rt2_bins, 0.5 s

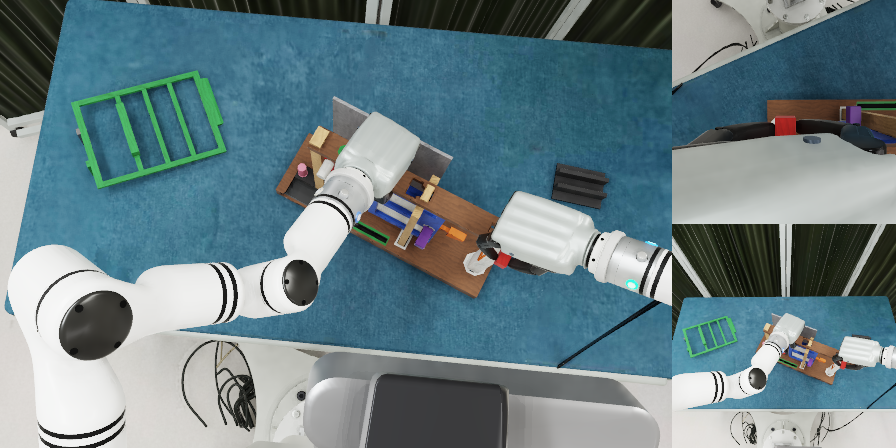R 355 -199 272, -26 14 -96, 39 92 2, 14, tips -9 84 130, -8 122 136, -15 90 84, -33 89 79, -52 94 76. L 459 -43 262, -6 -20 -98, 92 -39 2, 36, tips -7 65 136, -5 123 143, 6 84 87, 23 85 82, 42 91 79. Camera 202 15 1118, 21 2 -98, 10 -99 0

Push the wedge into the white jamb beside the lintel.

0 130 127 128 128 128 128 255 128 128 128 128 128 128 128 128 128 128 128 128 128 128 128 128 128 128 127 128 129 255 128 128 128 128 128 128 128 128 128 128 128 128 128 128 128
